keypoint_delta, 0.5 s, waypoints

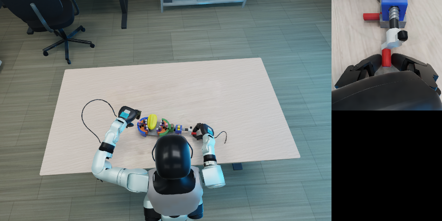R 150 1080 421, -64 77 7, 11 1 99, 13, tips -10 72 124, -9 93 122, -47 42 55. L -185 914 430, 14 99 9, 61 -15 78, 30, tips 11 62 126, 12 99 130, 46 40 54. Camera 1105, -2 88 47, 100 2 0

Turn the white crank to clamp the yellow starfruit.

R500500500501500513498500486t500500500i500500500 L577523523461498524440488562t500499500i500501500m500500500
